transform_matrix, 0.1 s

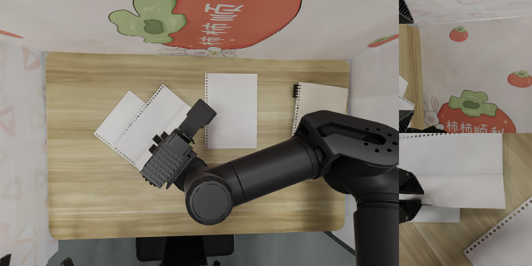R 245 33 95, 0 8 -100, -65 -76 -6, 9. L 65 281 277, 99 -11 -13, -11 -99 0, 108. Camera 304 -6 699, -3 -7 -100, 0 -100 7
right matrix: 0.760 -0.650 0.000 0.245 -0.648 -0.758 0.077 0.033 -0.050 -0.058 -0.997 0.095; gripper: 0.009
left matrix: 0.130 -0.107 0.986 0.065 -0.012 -0.994 -0.107 0.281 0.991 0.002 -0.131 0.277; gripper: 0.108

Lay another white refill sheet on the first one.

right matrix: 0.887 -0.462 -0.019 0.288 -0.461 -0.886 0.048 -0.009 -0.039 -0.033 -0.999 0.099; gripper: 0.000
left matrix: 0.130 -0.109 0.986 0.065 -0.012 -0.994 -0.108 0.281 0.991 0.002 -0.130 0.277
